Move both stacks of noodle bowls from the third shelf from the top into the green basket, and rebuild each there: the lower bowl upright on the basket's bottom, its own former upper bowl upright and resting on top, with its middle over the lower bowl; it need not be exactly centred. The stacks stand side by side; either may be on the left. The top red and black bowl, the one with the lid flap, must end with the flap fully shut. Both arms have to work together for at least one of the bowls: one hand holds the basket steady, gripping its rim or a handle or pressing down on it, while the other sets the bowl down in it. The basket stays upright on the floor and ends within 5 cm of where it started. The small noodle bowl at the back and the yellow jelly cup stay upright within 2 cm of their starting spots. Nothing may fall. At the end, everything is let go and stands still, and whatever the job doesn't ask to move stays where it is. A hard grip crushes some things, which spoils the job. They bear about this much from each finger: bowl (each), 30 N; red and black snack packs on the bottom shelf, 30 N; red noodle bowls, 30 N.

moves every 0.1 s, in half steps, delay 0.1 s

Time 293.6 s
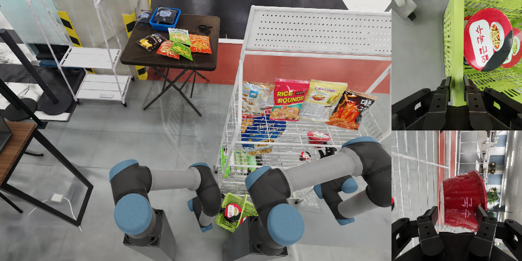C556 R698786414499529596499404529058 L553919350533593483583463458017

R497512500502500501508
R497512500502500501507
R497508500
R497508500
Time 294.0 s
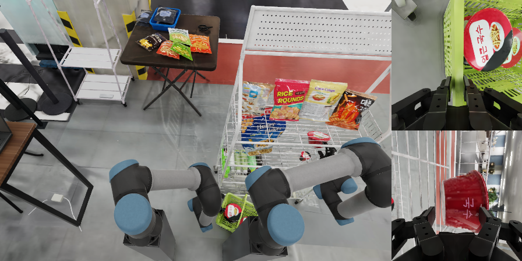C556 R698787414499528596499404528066 L553919350533593483583463458017

R496508499
R497506500
R497504500
R497504500
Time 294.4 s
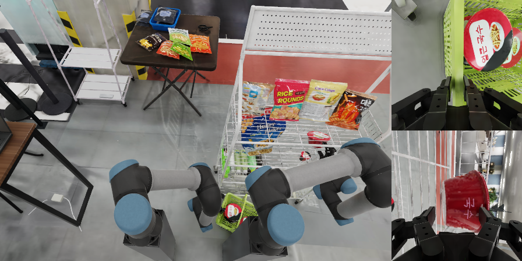C556 R698788414499528596499404528066 L553919350533593483583463458017

R497504500
R497504500
R497504500
R497504500
R497504500
R497504500
R497504500
R497504500
R497504500
R497504500
R497504500
R499504502502500501500
R497502503504500501500
R497502503507500501500
R497502503507500501500
R499502504507500501500
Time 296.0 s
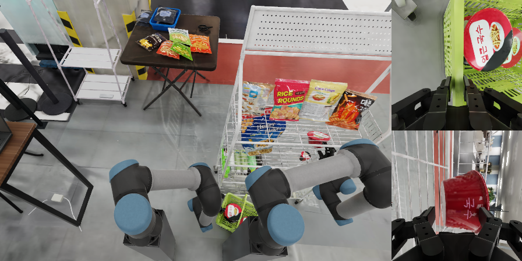C556 R698787415498525597500403525066 L553919350533593483583463458017

R499500504507500501500
R498500506507500501500
R498500506507500501500
R498500506507500501500
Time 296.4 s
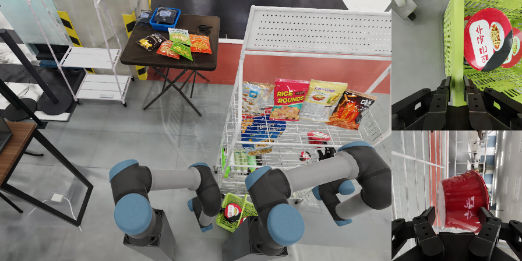C556 R698787415499521598500402521066 L553919350533593483583463458017

R496500505507500501500
R496500505
R497500503
hold
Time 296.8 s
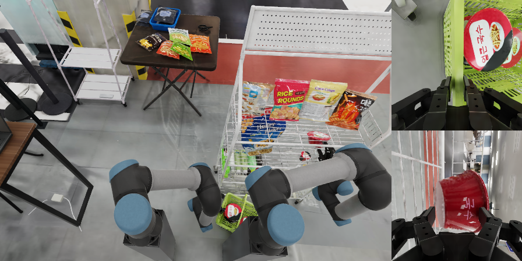C556 R698787416499517598500402517066 L553919350533593483583463458017

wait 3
R497498503503500500500
R497496503
R497496503
R499496502503500500500
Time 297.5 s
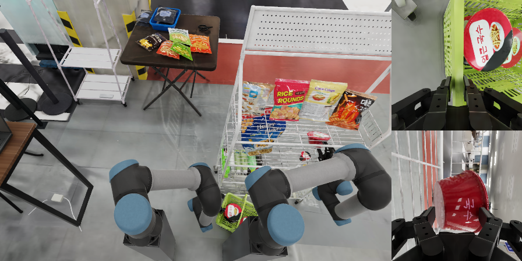C556 R698787416499516599500401516066 L553919350533593483583463458017

R500494503
R500492503
R500494503503500500500
R500492503
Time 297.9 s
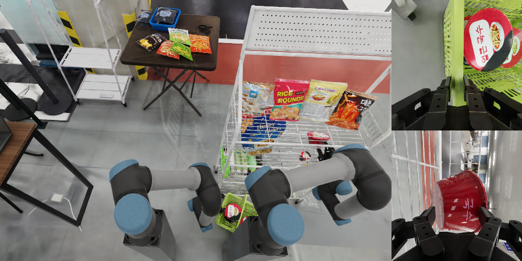C556 R698786417499515599500401515065 L553919350533593483583463458017

R502492501
R499492502
R502492501503500500500
R503490503
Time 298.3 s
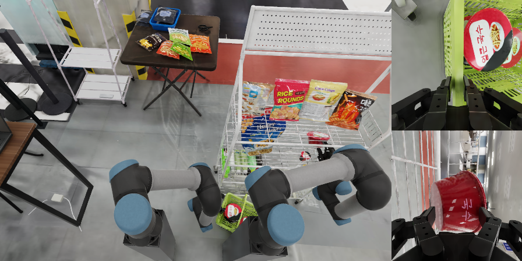C556 R697785417499514599501401514065 L553919350533593483583463458017

R503492503
R500492503
R500492503
R502492504498500499509
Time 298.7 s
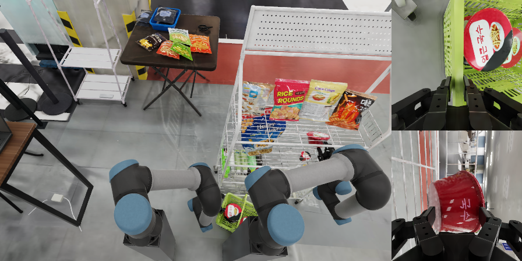C556 R697785417499513599501401513065 L553919350533593483583463458017

R505492504497500497509
R505490504497500497508
R505490504498500499505
R503490505498500499505
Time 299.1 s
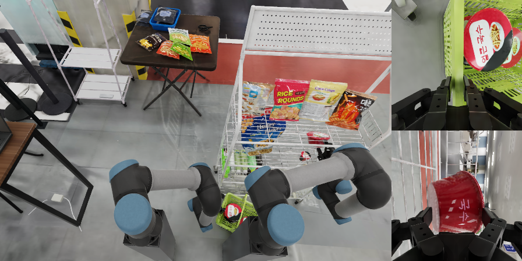C556 R697784418499514599500401514074 L553919350533593483583463458017

R503490505496500499505
R503488505
R506488505497500497505
R506490505497500497505
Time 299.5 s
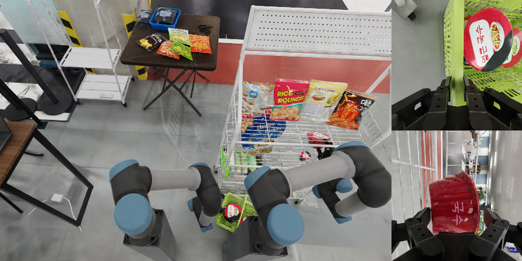C556 R697784419498516599500401516080 L553919350533593483583463458017

R506490505496500499505
R503490505
R505490504
R506492502
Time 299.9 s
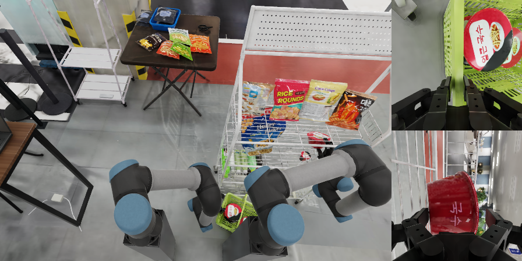C556 R697784420498518598501402518085 L553919350533593483583463458017

R504492501
R504492501
R504492501
R506494499
R503496500
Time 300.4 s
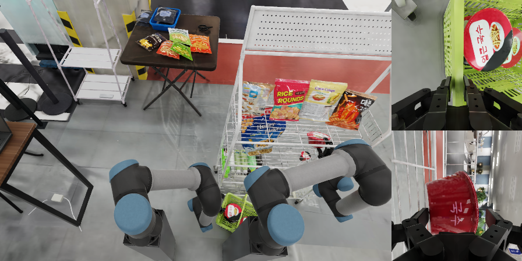C556 R697783420498518598500402518085 L553919350533593483583463458017

hold
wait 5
R502504501493500499500
R500506503486500499500
R501508506481500498500
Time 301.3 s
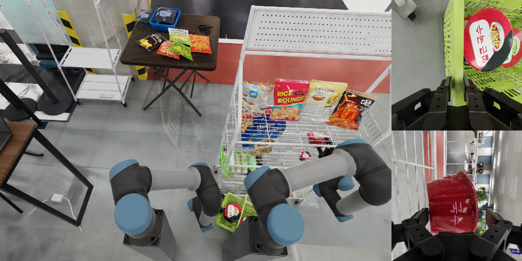C556 R698783420498522598500402522085 L553919350533593483583463458017

R499508507483500499500
R499510507483500499500
R498510509482500500500
R498510509482500500500
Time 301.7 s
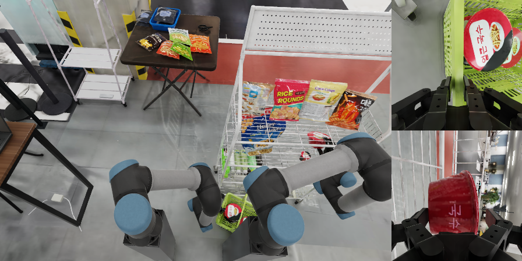C556 R698785421499532595499405532085 L553919350533593483583463458017

R498510509482500500500
R498510506483500499500
R498510506484500500500
R498508506490500500500
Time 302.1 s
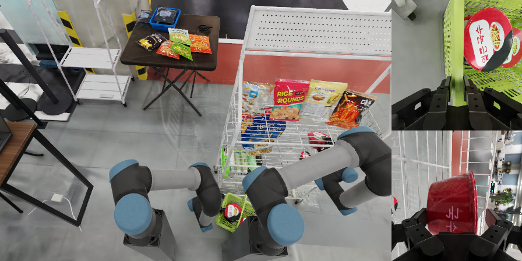C556 R698786422499542591500409542085 L553919350533593483583463458017

R498508506490500500500
R496508505490500500500
R497508503489498501500
R497508503492498501500
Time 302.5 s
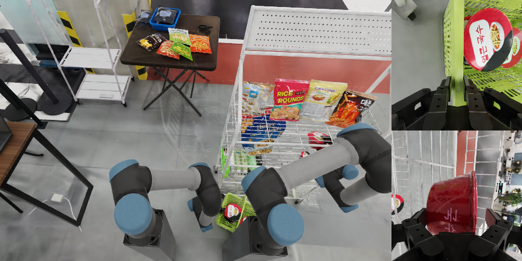C556 R698788423499549587500413549085 L553919350533593483583463458017

R499508504493498499500
R498506506493500499500
R499506504494500501500
R497506503494500501500
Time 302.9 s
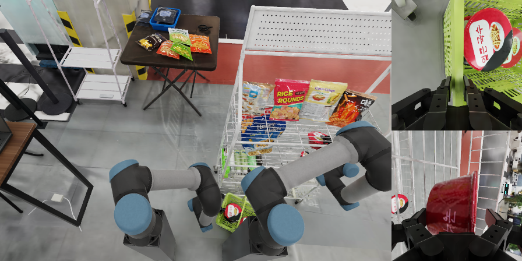C556 R698789423499552585499415552085 L553919350533593483583463458017

R497506503494500501500
R497506503
R499504504494500501500
R497506503494500501500
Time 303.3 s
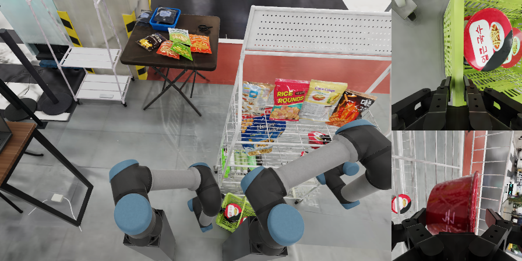C556 R698790423499555584500416555085 L553919350533593483583463458017

R497508503493500499500
R497508503493500499500
R497506503493498499500
R496506505
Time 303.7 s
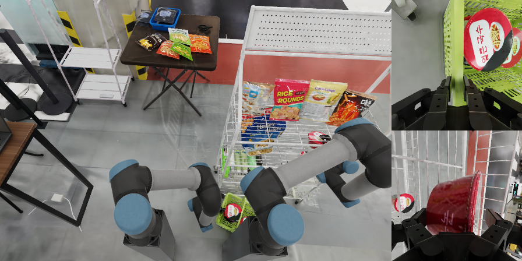C556 R698791424499558581499419558085 L553919350533593483583463458017

R497504503
R497502503
R497504500
hold
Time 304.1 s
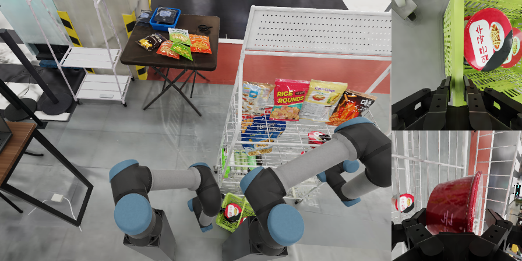C556 R698791424499559580499420559085 L553919350533593483583463458017

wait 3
R498502499
R498502496499500502500
R498502496
R501502496
R502498494498502499500
R502498494
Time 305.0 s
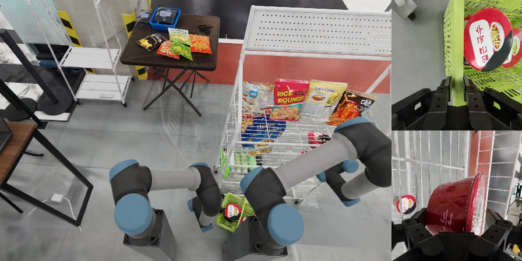C556 R697792424498560580499420560085 L553919350533593483583463458017

R502498494
R504496495
R504496495
R504496495499500502500
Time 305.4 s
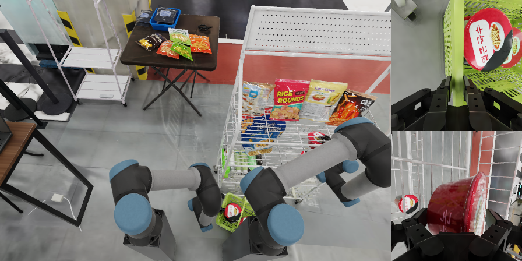C556 R697792423499561580500420561085 L553919350533593483583463458017

R505494494
R505494494
R504494495
R504494498
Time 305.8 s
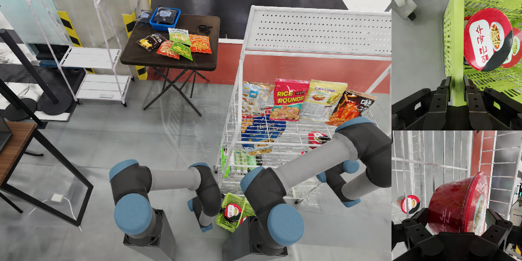C556 R697792422498561579500421561085 L553919350533593483583463458017

R504494498
R506494499
R506494499
R503496500
R503496500
hold
